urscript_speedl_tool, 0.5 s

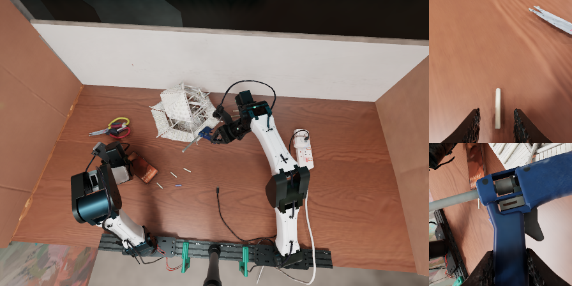R 4 723 333, -74 66 -12, 49 65 58, 23. L -490 879 315, -73 54 42, 50 1 87, 23. Camera 914, 0 92 40, 100 0 0

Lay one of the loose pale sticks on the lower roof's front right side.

speedl(in_tool([0.000, 0.025, -0.021, -0.05, 0.02, -0.08]), a=5) # right
rq_move(255) # right
speedl(in_tool([0.000, 0.000, 0.000, 0.00, 0.00, 0.00]), a=5) # left
rq_move(192) # left
